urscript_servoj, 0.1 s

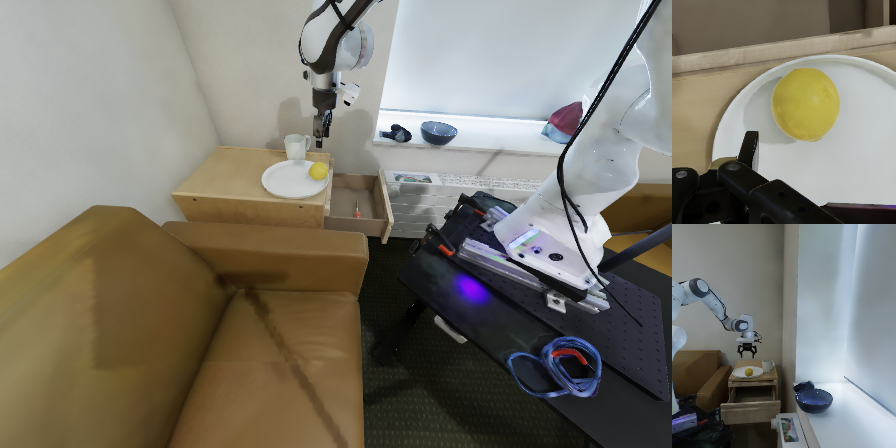R joints 41 36 -28 -102 24 133 -36, 637 181 357, 1 3 -100, -58 82 2, 90. Camera 95 635 674, 49 -50 -72, -67 -74 6
servoj([0.7089, 0.6199, -0.4922, -1.7757, 0.4191, 2.3205, -0.6271])
rq_move(0)

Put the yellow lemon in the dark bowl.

servoj([0.6979, 0.6767, -0.4905, -1.6872, 0.3932, 2.2669, -0.6286])
rq_move(1)
